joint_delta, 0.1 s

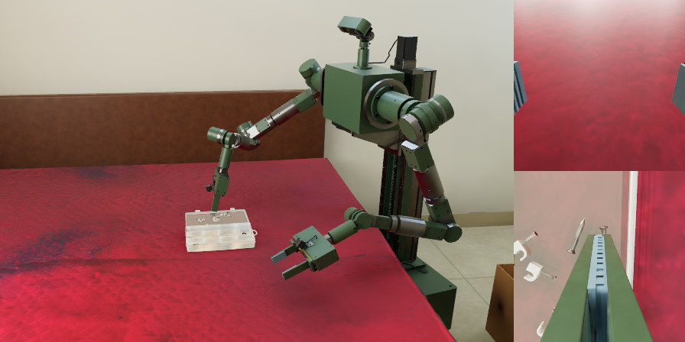R joints 142 -71 -137 -88 41 100 56, 500 -212 30, 25 4 -97, -19 -98 -9, 0. L joints -63 -90 102 -130 20 37 -16, 464 391 91, 93 -1 -38, -1 -100 1, 86. Camera 983 1618 874, -32 -88 -34, -94 34 0

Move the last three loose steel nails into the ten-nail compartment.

R498499497504498495499501 L497504499498497504500500
